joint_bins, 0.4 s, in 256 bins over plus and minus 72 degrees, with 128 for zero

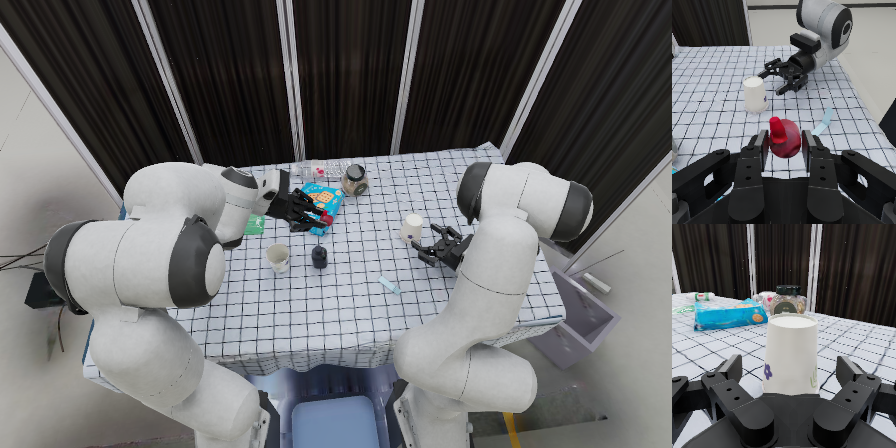R joints -21 36 -14 -142 110 91 141, 482 -318 60, 78 61 -13, 62 -79 0, 85. L joints -26 1 17 -139 -72 118 88, 447 0 231, -4 -85 -53, -100 4 0, 30. Camera -188 -7 1114, 57 -3 -82, -7 -100 -1

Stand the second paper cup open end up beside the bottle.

132 132 135 135 138 133 129 222 128 128 128 128 128 128 128 1
